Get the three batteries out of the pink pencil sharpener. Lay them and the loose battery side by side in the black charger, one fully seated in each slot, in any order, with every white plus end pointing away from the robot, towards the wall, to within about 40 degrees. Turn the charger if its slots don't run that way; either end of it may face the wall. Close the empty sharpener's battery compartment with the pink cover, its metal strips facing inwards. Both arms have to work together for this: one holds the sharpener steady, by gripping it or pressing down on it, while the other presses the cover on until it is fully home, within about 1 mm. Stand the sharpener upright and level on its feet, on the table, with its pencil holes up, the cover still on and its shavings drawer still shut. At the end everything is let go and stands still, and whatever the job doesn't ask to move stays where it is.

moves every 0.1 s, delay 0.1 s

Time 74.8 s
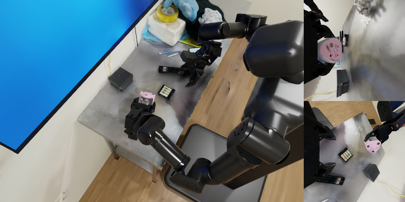C560 R539737412450585483471502596079e628696462 L493744389528551581405501532077e546723294

R503500502
hold
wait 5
L498500500497502505490
L496500500494504511490
L494498501488509524490
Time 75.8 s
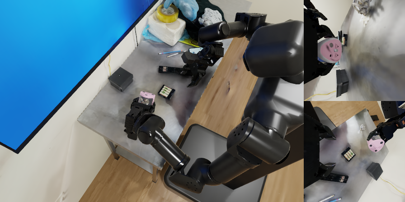C560 R541737412452587487473499596080e628695463 L492745389526556578406496534077e544721293

L491498501484512534490
L491496502482514538490
L492497502481515539490
L493496503481515539490e475479489
L493497503480515538490e477479492
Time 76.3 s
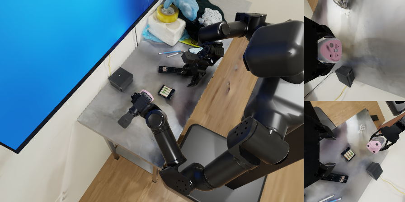C560 R541737412452586487473499596080e628695463 L486745388495584554430458558077e536716289

L492498502480515538490
L493498503480515538490
L493499502480515538490
L494499502480515538490
L493499501480514538490
